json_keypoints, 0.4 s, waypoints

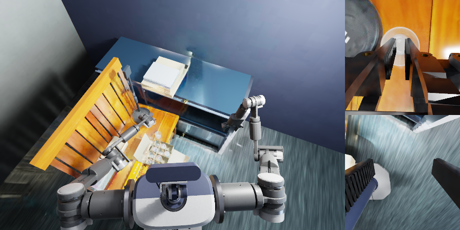R 461 -414 294, 0 2 -100, -2 -100 -2, 73. L 690 132 62, 38 -14 -91, -36 -93 -1, 12. Camera -85 8 1479, 50 -3 -86, -5 -100 0
{"right": {"points": [460.7, -416.8, 414.3, 461.5, -367.6, 295.3, 459.7, -461.0, 293.3]}, "left": {"points": [644.8, 148.3, 171.3, 684.6, 116.7, 61.4, 696.3, 146.7, 61.7]}}

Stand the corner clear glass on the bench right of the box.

{"right": {"points": [460.6, -416.9, 414.3, 461.6, -367.3, 295.3, 459.7, -461.3, 293.3]}, "left": {"points": [645.9, 145.1, 169.5, 686.9, 115.5, 59.8, 697.0, 141.2, 60.1]}}
